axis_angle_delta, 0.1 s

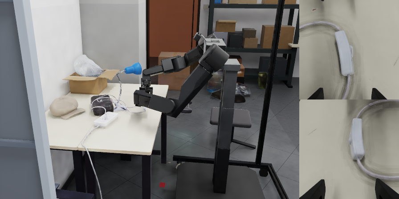R 442 -197 51, -12 76 -64, 99 16 0, 50. L 439 -60 56, -3 -69 -72, -100 5 -1, 45. Camera 137 1838 802, 13 -93 -34, -99 -14 0

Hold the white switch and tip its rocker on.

right position: 0.2 -0.1 0.1; rotation: -0.77 -0.48 -0.42 0.6; gripper: 5.0
left position: 0.0 -0.3 0.0; rotation: 0.93 -0.24 -0.29 0.2; gripper: 4.6
